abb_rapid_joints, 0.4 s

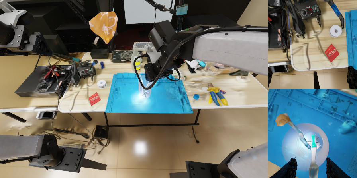R joints 37 95 81 -46 -1 8, 331 -56 165, 38 31 -87, 49 -86 -9, 38. L joints 12 77 100 -83 5 10, 279 358 317, 49 2 -87, 2 -100 -1, 94. Camera -23 -31 511, 62 10 -78, 10 -99 -5
T_ROB_R: MoveAbsJ [36.9,95.4,80.6,-45.6,-0.9,8.3], vmax, fine, tool0;
T_ROB_R: g_MoveTo 38.0;
T_ROB_L: MoveAbsJ [12.5,77.1,100.1,-83.5,5.3,10.0], vmax, fine, tool0;
T_ROB_L: g_MoveTo 94.0;

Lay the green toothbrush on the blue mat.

T_ROB_R: MoveAbsJ [36.6,95.5,79.1,-45.4,-1.6,7.9], vmax, fine, tool0;
T_ROB_R: g_MoveTo 27.7;
